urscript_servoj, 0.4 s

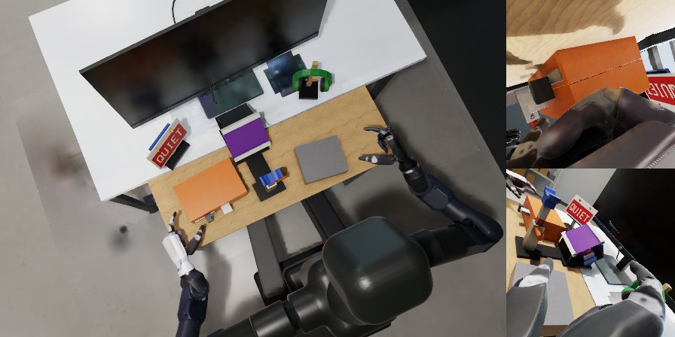R joints 13 -53 12 -21 9 -25 -29, 322 -276 217, 52 85 -8, 73 -40 55, 81, tips 18 72 174, 18 166 186, 0 92 117, -19 97 120, -36 104 117. L joints 6 58 -35 -10 -12 -8 48, 359 317 78, 65 -72 -25, 75 57 32, 85, tips -8 72 167, -6 170 175, 10 97 113, 24 100 112, 41 104 109. Camera 177 167 1456, 18 -8 -98, -44 -90 0
servoj([0.2336, -0.9320, 0.2060, -0.3652, 0.1615, -0.4360, -0.4997]) # right
rq_move(45) # right
set_thumb([0.018, 0.072, 0.174]) # right
set_index([0.018, 0.166, 0.186]) # right
set_middle([0.000, 0.092, 0.117]) # right
set_ring([-0.019, 0.097, 0.120]) # right
set_little([-0.036, 0.104, 0.117]) # right
servoj([0.1033, 1.0115, -0.6142, -0.1831, -0.2030, -0.1375, 0.8339]) # left
rq_move(30) # left
set_thumb([-0.008, 0.072, 0.167]) # left
set_index([-0.006, 0.170, 0.175]) # left
set_middle([0.010, 0.097, 0.113]) # left
set_ring([0.024, 0.100, 0.112]) # left
set_little([0.041, 0.104, 0.109]) # left

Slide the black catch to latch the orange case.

servoj([0.2418, -0.8952, 0.1587, -0.3658, 0.1649, -0.4264, -0.4427]) # right
rq_move(27) # right
servoj([0.1503, 1.0670, -0.5422, -0.2389, -0.1828, -0.2960, 0.8142]) # left
rq_move(15) # left
set_thumb([-0.007, 0.072, 0.167]) # left
set_index([-0.006, 0.169, 0.175]) # left
